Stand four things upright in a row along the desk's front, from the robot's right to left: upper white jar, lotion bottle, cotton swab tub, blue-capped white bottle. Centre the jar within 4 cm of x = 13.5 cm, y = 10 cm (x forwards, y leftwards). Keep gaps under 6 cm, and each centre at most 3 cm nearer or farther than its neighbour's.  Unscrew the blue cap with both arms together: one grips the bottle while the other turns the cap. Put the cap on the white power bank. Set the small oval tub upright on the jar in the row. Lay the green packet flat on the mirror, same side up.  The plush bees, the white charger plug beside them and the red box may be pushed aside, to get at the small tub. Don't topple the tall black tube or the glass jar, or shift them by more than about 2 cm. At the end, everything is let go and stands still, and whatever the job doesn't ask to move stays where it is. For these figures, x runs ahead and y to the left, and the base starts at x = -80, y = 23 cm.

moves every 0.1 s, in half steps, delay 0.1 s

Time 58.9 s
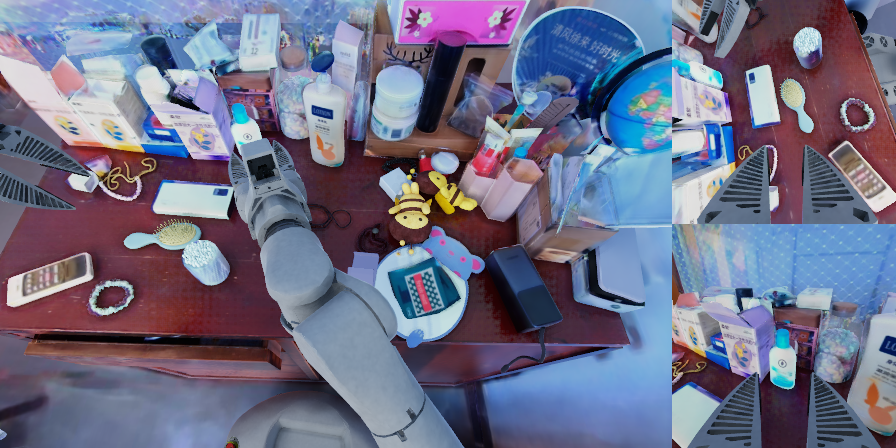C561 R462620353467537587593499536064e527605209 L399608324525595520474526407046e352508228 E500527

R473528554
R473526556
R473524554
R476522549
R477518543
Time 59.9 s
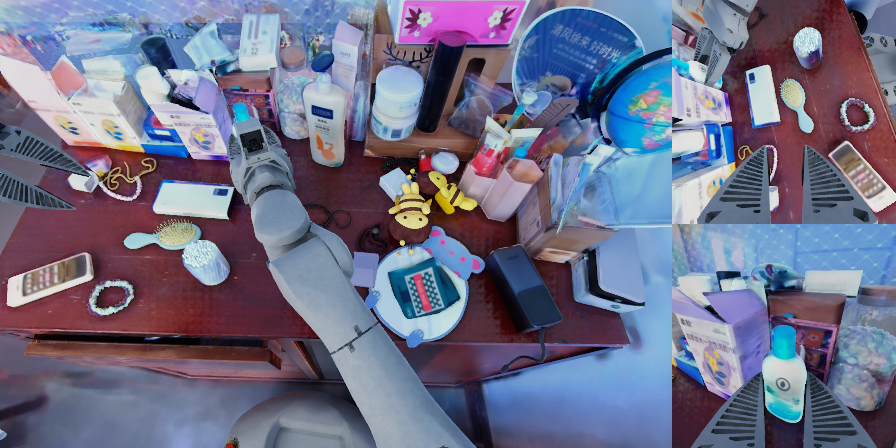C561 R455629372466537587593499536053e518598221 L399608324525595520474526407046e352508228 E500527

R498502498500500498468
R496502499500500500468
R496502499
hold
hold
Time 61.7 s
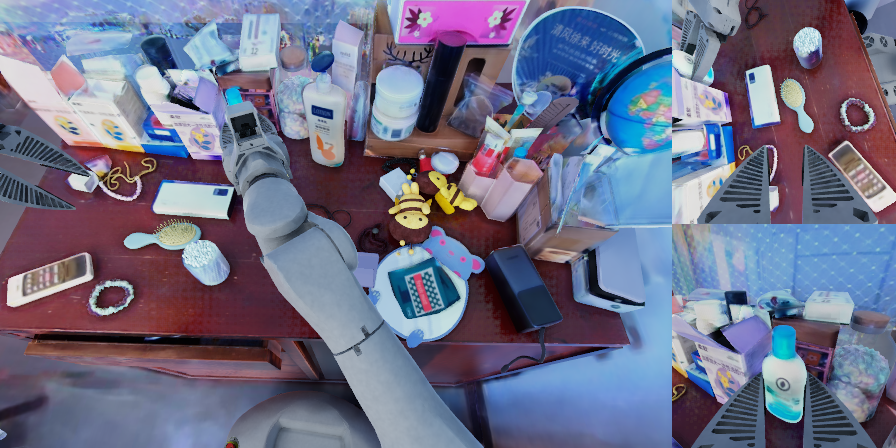C561 R455619370467537587593499536052e520598220 L399608324525595520474526407046e352507228 E500527

hold
R502496488
R505494475
R505492449
R509490428 Le509480505
R493490412500502500490 Le511476505
R480494406500506498490 L504478516
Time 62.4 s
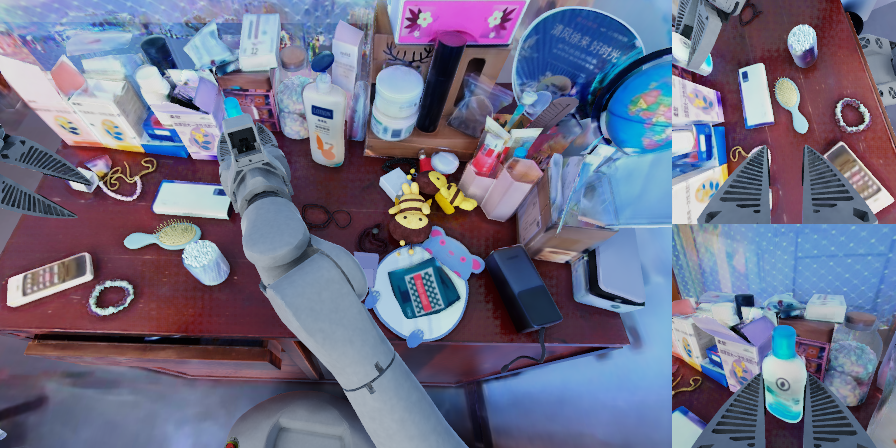C561 R456616359467536587593499536052e521602214 L398610323524595519474525407046e352506229 E500527

R443498401498510500490 L506494497498508502500
R413498402498514500490 L504502485495516505500
R395494407500514502490 L511496478493530511500
R394492411500516502490 L515492472492540515500e543444533
R402494410500516502490e401484422 L516488468492548519500e553436537
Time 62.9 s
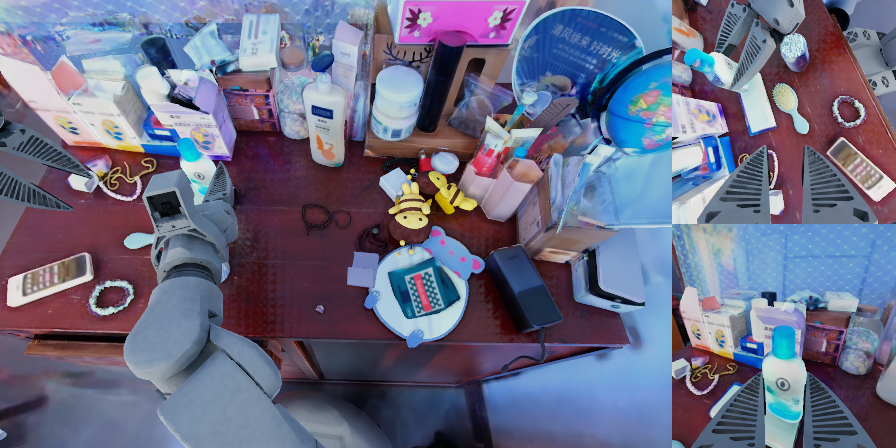C561 R440615336478537590597498524052e508607197 L401607321523597513458522412046e356502232 E500527

R405496403498514502490e407478417 L517474476496552519500
R427502388499510504490 L520480471496554519500
R450504379499506504490 L518488467494554519500
R475532400 L519492463494554519500e560452527
R486560425e503500413 L523494463496554517500e563448522
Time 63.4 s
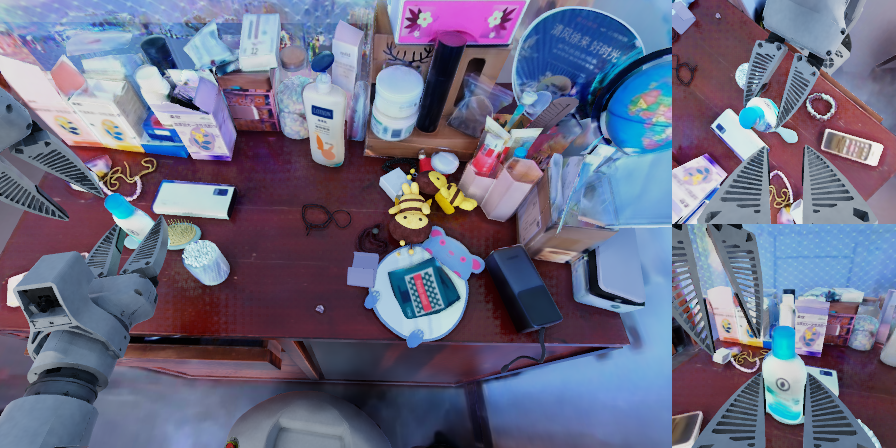C561 R423616311486537592599499515052e494604178 L408603313511599501420509441046e367492241 E500527

R499564462e499498434 L532488470502554514500
R493564477 L534492469502554512500
R499542496 L538498465501550508500
R500526500 L534508463501544506500e540466501
R500510502e492494487 L522508471500530502500e538464497
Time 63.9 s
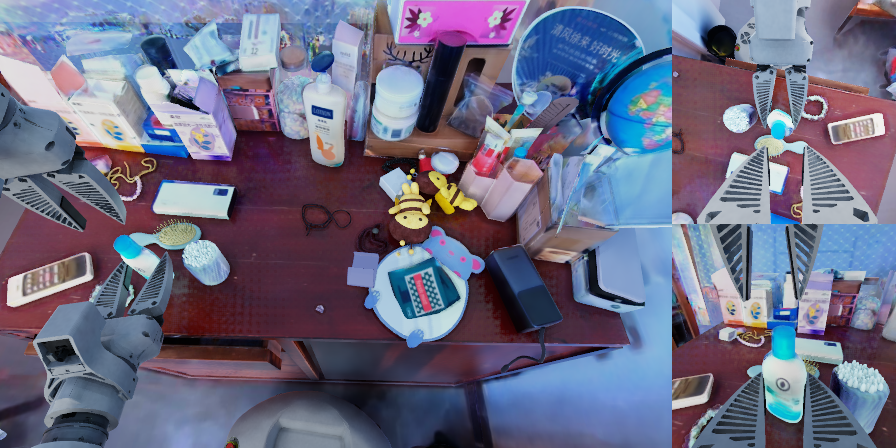C561 R422629303486537592599500515052e494605167 L420604305502600499401501488046e378485245 E500527

Re488492483 L508498483500518502500
R498502498 L495494493500506502500
R498502498 L487496496
L485496496
L485496496
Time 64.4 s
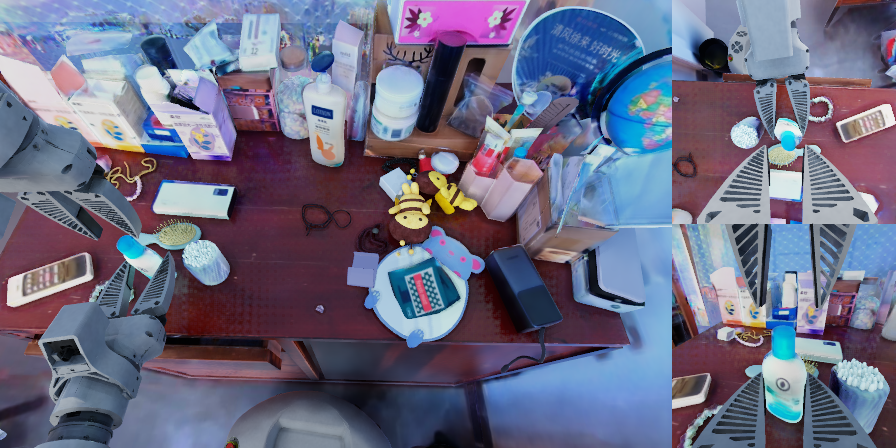C561 R423629304487537592599500515052e493604166 L423604304501600500400501497046e381483246 E500527

L486496498
L486496498
L490496497
L496498499
hold
hold
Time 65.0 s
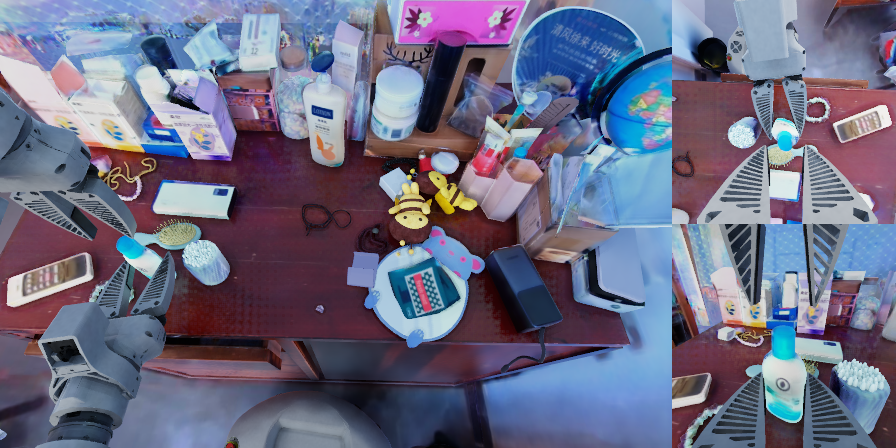C561 R422629304486537592599499515052e493604165 L422603303501600499400501496046e382482245 E500527

hold
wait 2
L500518500
L500534498
L498546496
L499548494
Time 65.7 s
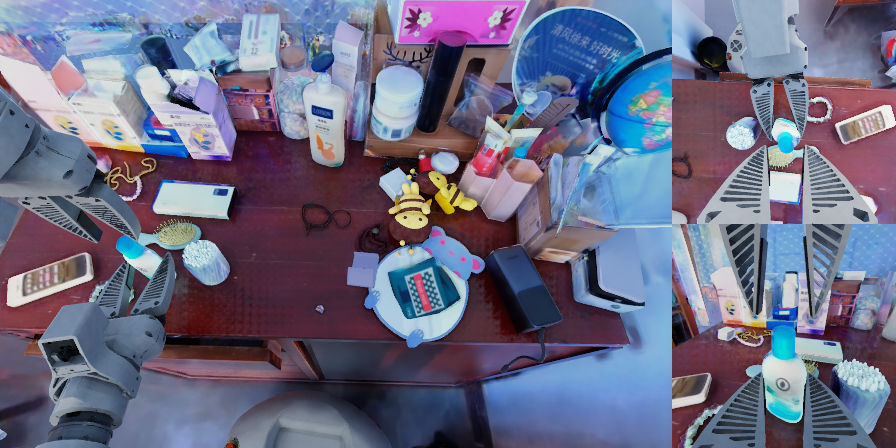C561 R422629304486537592599499515052e493604165 L422607304501600500400501496046e382483246 E500527

L499542494
L498536496
L498522496500500502495
L498512496500500502495
L498506498500500500490
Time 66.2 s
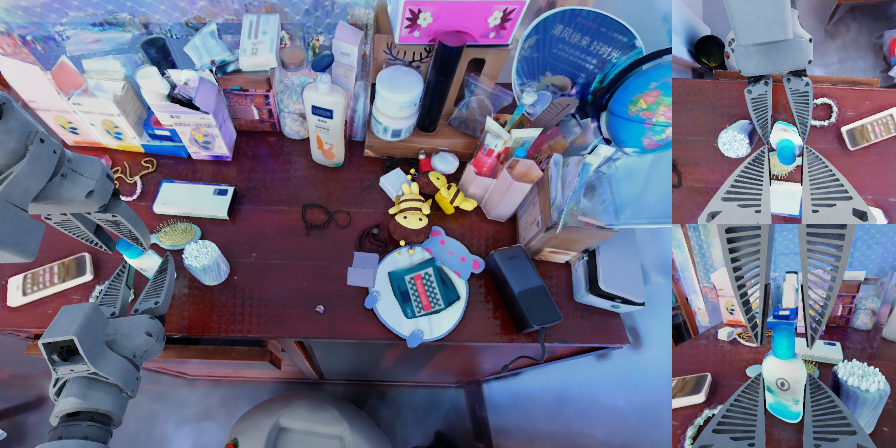C561 R422629304486537592599499515052e493604165 L422614303501600500400501496040e381486248 E500527

L498504500500500500490
L498504498500500500490
L498504498500500500490
L500502498500500500490
L500502498500500500490
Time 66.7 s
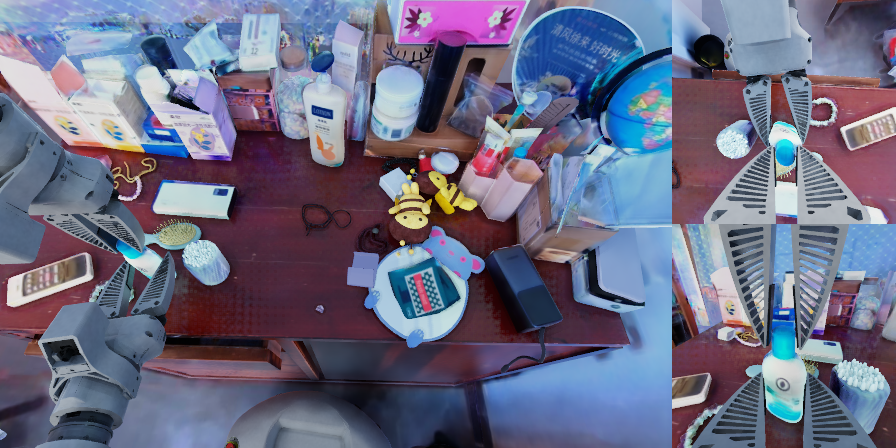C561 R422629304486537592599499515052e493604165 L422614303501600500400501496027e381486248 E500527

L500502498500500500495
L500502500500500500495
L500502500500490500495
L500502498500480500505
L500500500500466500500
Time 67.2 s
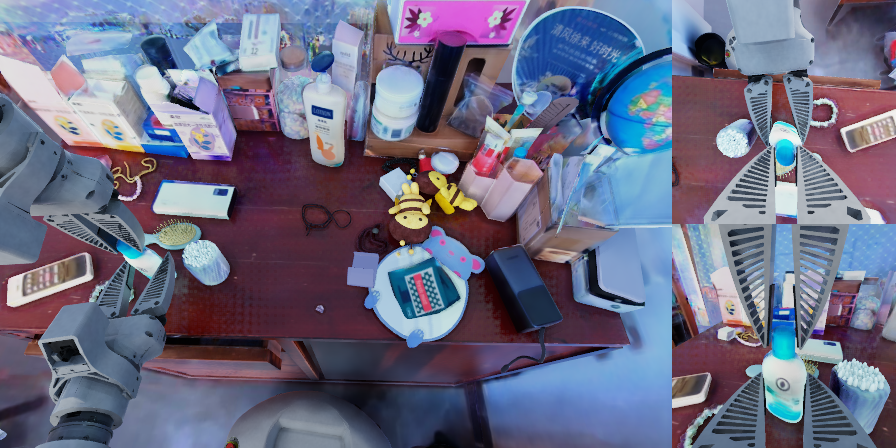C561 R422629304486537592599499515052e493604165 L422614303501600500400501492027e381485247 E500527

L500500500500456500500e505484491
L500500500500444500500e507482489
L500500500500436500500
L500500500500432500500
L500500500500428500500
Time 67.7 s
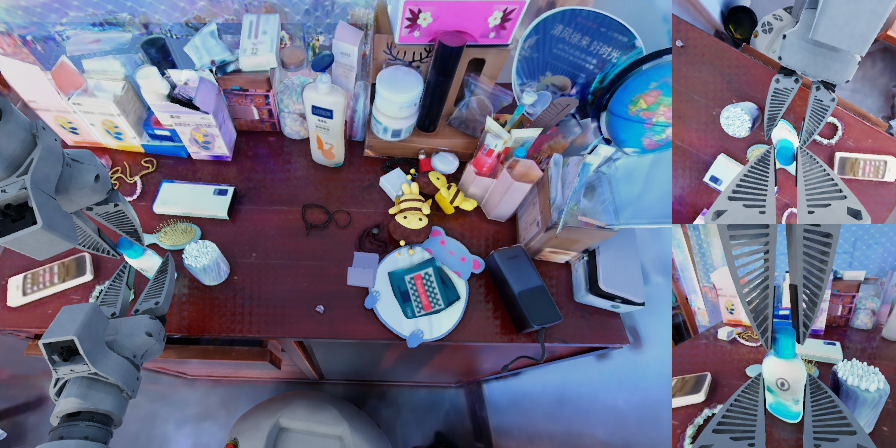C561 R422629304486537592599499515052e493604165 L422614303501600500413501451027e381482245 E500527

L500500500500500500500 B500500500
L500500500500500500500
L502510500498492498500
L500510500500492500500
L500506500
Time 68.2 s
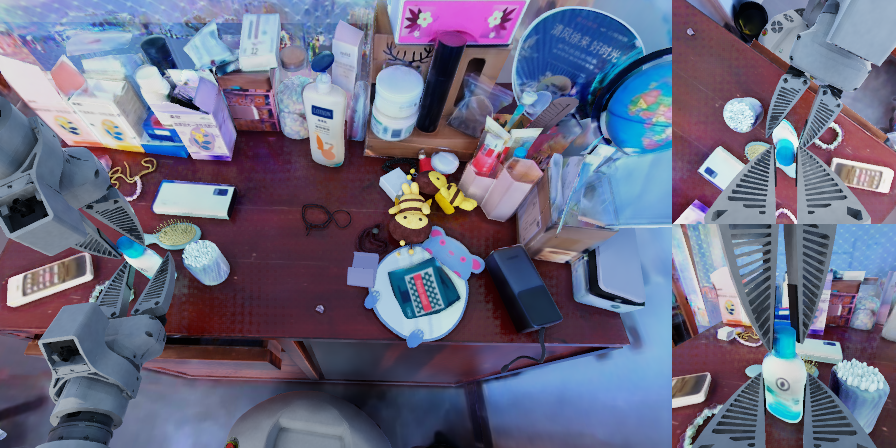C561 R423629304487537592599499515052e493604165 L422614303501600500418501443027e381482245 E500527

L500504498
L500502498
L500512500
L500512500
L500512500
L500510500498482500500
L500510500498466500500
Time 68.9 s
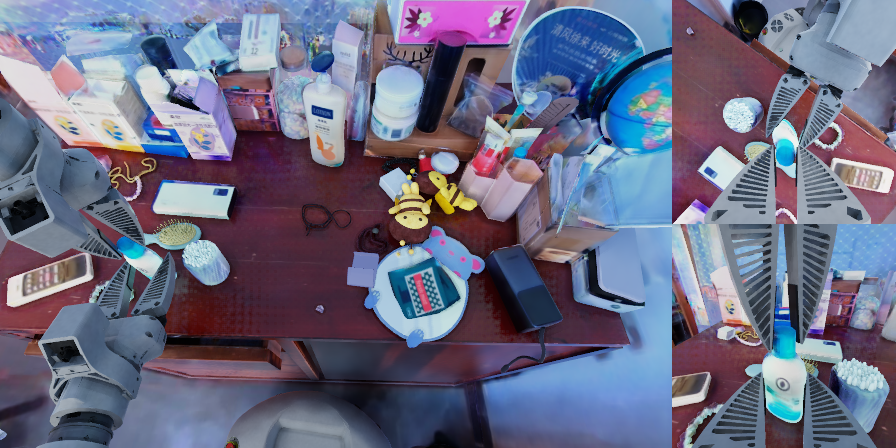C561 R423629304487537592599499515052e493604165 L422614303501600500421501439027e381482244 E500527

L500510500500460500500
L500510500500460500500
L500500500500500500500
L500500500500500500500
L502514500500484498500
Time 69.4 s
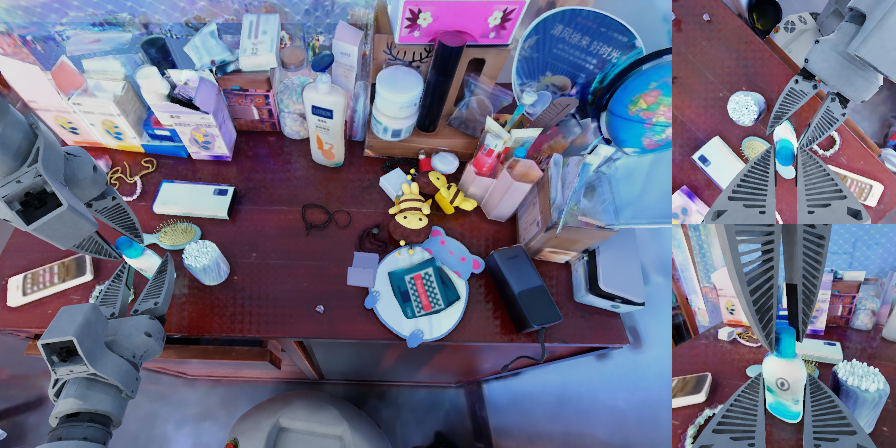C561 R422629304486537592599499515051e493604165 L422614302501600500431501428027e381481244 E500527

L502512500500492500500
L502510500
L502506500
L502504500
L502502500
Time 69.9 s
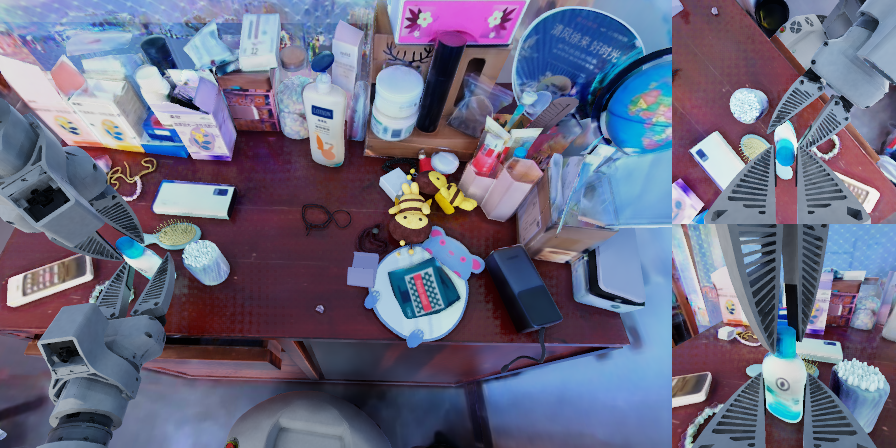C561 R422629304486537592599499515051e493604165 L422614302501600500433501426027e381481244 E500527

L502502500
R500496500 L500498500
R500492500 L500494500500496500500
R498492500 L500494500500486500500
R498494500 L500496500500478500500
L500498500500470500500
L500498500500464500500
R500496502 L500498500500460500500
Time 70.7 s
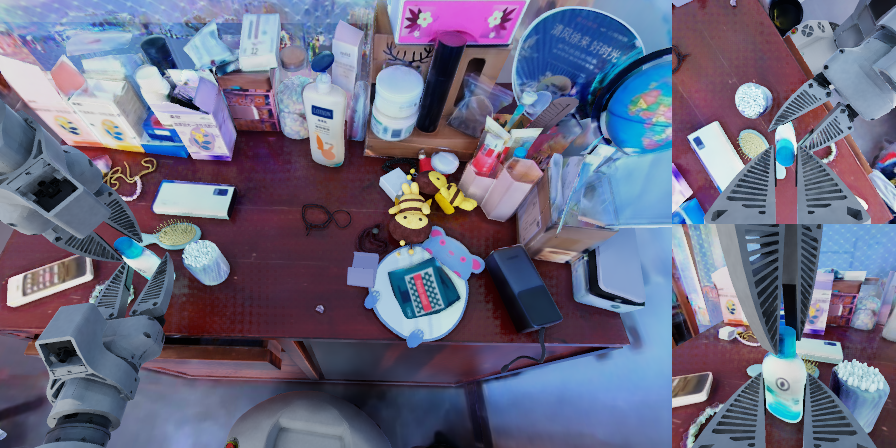C561 R422629303486537592599499515051e493603165 L421614302502600500451501413027e381480243 E500527

R500496502 L500498500500460500500
R500496502e491494491 L500498500500460500500
Re491494491 L500498500500462502500
L500500500500462502500
L500502500500460500500
